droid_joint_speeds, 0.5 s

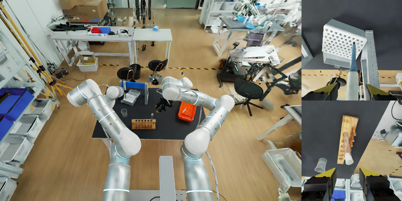R joints -91 44 20 128 112 160 75, 625 -15 276, -11 59 -80, -98 -18 0, 38. L joints 129 52 41 92 59 101 71, 905 325 212, 70 -5 -72, 6 100 -1, 39. Camera -80 48 1269, 63 -1 -77, 1 -100 2

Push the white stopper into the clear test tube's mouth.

[-0.04, -0.06, -0.05, 0.05, -0.09, -0.11, 0.11, 1.00, 0.00, 0.00, 0.00, 0.00, 0.00, 0.00, 0.00, 0.53]
